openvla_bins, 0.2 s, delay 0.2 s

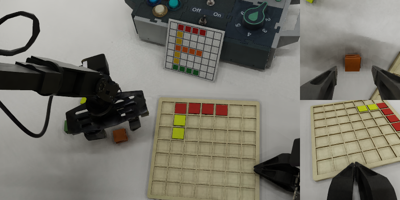R 211 134 699, -70 3 71, 35 -86 37, 0. L -65 64 755, 15 42 90, 97 -25 -5, 51. Camera 729, -14 -43 -89

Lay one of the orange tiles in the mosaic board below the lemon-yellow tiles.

128 128 128 128 128 128 0 129 128 130 128 128 128 195
